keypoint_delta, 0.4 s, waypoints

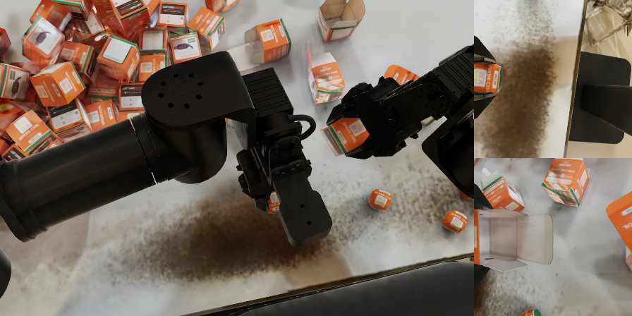R 163 714 241, -39 92 1, 51 23 -83, 47. L 56 717 148, 10 97 -24, -94 1 -33, 28. Camera 828, 0 96 28, 100 0 0

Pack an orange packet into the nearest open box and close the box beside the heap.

R478504465501494493466486581 L488471502526500512473501492
